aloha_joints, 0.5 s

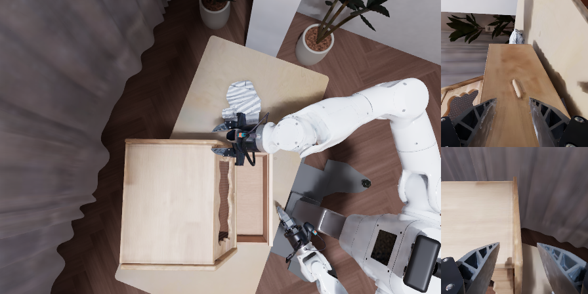R joints 22 -48 -5 -87 126 44 -35, 622 -111 435, 74 28 -62, 35 -94 0, 48. L joints 129 -59 -68 -121 83 -3 8, 299 27 102, 78 -60 -15, -12 9 -99, 39. Camera 572 -17 1249, 4 -10 -99, -93 -37 0
[2.258, -1.032, -1.184, -2.113, 1.448, -0.045, 0.138, 0.45, 0.385, -0.839, -0.086, -1.514, 2.206, 0.767, -0.616, 0.56]

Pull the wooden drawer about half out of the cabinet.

done
